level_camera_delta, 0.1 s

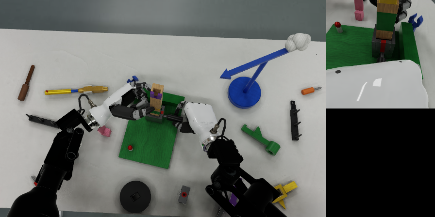R 32 935 259, -79 59 16, 14 -7 99, 17, tips -42 133 182, -43 172 195, -48 131 147, -67 136 137, -87 143 129. L -23 818 270, 90 -37 -21, 25 6 97, 26, tips 18 111 196, 17 172 199, 28 130 154, 49 134 148, 71 139 144. Camera 956, 0 96 30, 100 0 0

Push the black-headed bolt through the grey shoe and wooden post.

R492499499500499501483t500500500i500500500 L503498498501501499474t499500500i500500500
